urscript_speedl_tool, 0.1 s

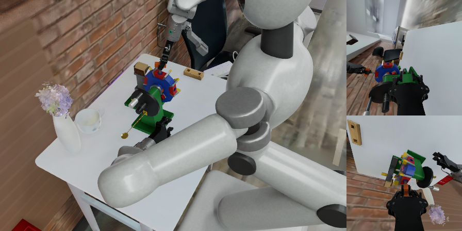R -50 726 934, -30 95 4, -5 2 -100, 14. L -21 887 767, 47 23 85, 17 92 -35, 31. Camera 983, 0 73 68, 100 0 0

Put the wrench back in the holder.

speedl(in_tool([0.003, -0.003, 0.000, 0.14, 0.02, 0.61]), a=5) # right
rq_move(254) # right
speedl(in_tool([0.000, 0.000, 0.000, 0.00, 0.00, 0.00]), a=5) # left
rq_move(141) # left
